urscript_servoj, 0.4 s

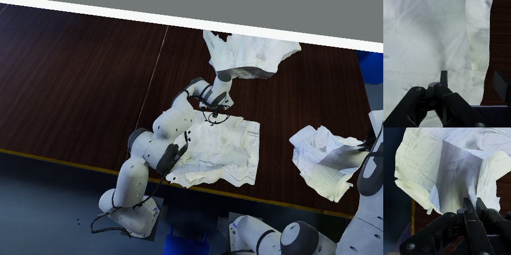R joints -20 -12 -10 -87 -2 75 52, 380 -550 585, 0 0 -100, 99 11 0, 9. L joints -18 38 -11 -78 7 113 57, 643 -18 185, -3 1 -100, 100 3 -3, 63. Camera 82 29 1218, 38 7 -92, 18 -98 0
servoj([-0.3495, -0.2091, -0.1832, -1.5119, -0.0386, 1.3054, 0.9043]) # right
rq_move(229) # right
servoj([-0.3226, 0.6674, -0.1919, -1.3560, 0.1226, 1.9794, 0.9905]) # left
rq_move(75) # left

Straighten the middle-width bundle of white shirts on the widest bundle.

rq_move(255) # right
servoj([-0.3255, 0.6975, -0.1872, -1.3550, 0.1324, 2.0285, 0.9887]) # left
